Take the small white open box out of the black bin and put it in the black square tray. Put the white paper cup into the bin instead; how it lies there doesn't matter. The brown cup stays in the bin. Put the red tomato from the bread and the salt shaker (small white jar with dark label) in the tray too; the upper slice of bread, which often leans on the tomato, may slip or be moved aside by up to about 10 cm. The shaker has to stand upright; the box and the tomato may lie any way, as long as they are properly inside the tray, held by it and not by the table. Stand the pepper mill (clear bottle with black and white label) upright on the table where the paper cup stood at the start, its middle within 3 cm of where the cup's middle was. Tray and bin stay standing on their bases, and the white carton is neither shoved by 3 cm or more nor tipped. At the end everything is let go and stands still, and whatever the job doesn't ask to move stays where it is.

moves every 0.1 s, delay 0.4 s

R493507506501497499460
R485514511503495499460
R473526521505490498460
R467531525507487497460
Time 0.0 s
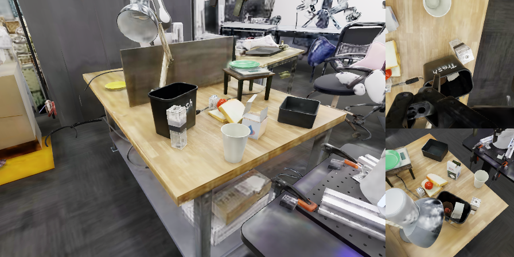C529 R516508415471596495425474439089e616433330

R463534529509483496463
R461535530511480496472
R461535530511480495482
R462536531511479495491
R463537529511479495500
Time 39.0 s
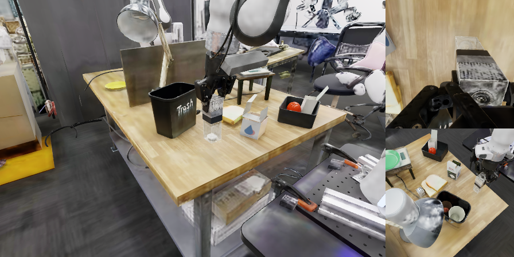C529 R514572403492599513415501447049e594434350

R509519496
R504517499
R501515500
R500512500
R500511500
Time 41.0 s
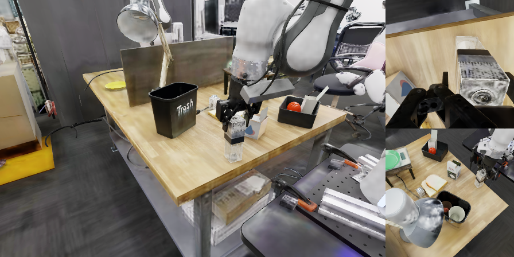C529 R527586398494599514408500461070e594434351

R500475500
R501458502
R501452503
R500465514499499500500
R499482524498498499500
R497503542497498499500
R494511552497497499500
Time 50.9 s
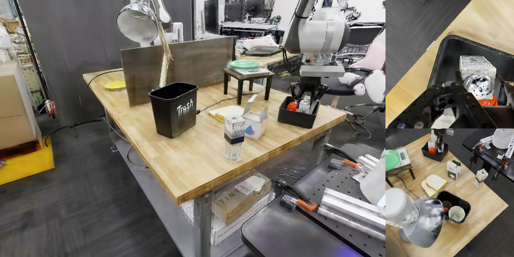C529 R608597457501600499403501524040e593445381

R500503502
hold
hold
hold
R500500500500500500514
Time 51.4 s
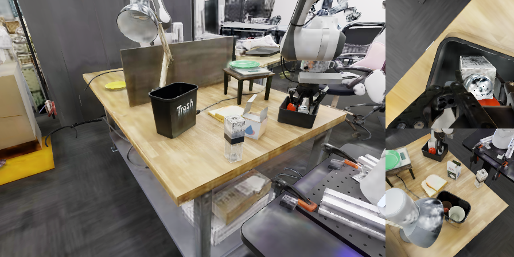C529 R608602458501600499403501524040e591449385

R500499500500500500512
R500499500500500500512
R500499500500500500507
hold
hold
R500487500
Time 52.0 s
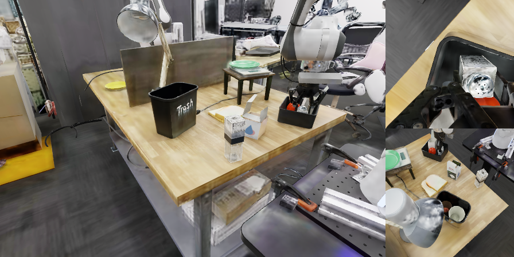C529 R608602458501600500403501524052e592448384

R500474500
R499453498
R500442497
R501440497
R501444497
R501458498
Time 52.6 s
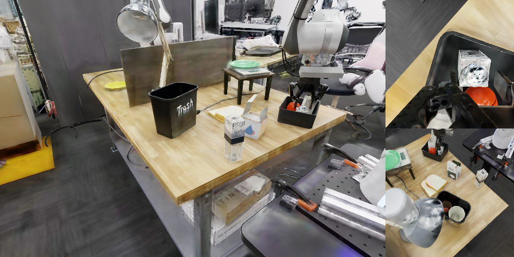C529 R607595459500600500403500524052e594445379

R500467499
R500486500
R500497500
R500503500
hold
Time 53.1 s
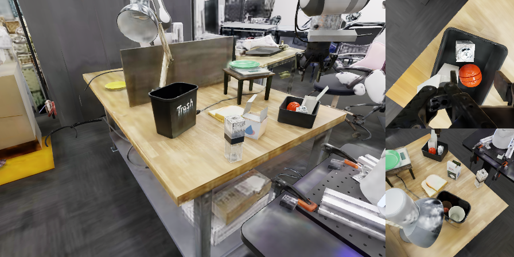C529 R608567458500600500403500524052e608435359

hold
hold
hold
hold
hold
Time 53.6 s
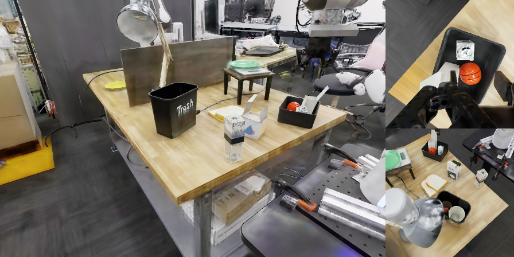C529 R608565458500600500403501524052e609434357

hold
hold
hold
hold
hold
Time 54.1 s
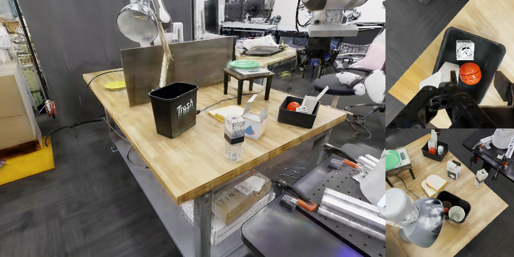C529 R608565458501600500403501524052e609434357

hold
hold
hold
hold
hold
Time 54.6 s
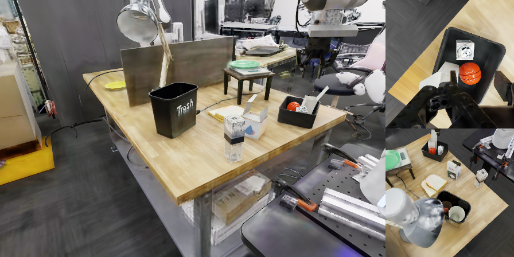C529 R608565458501600500403501524052e609434357

done
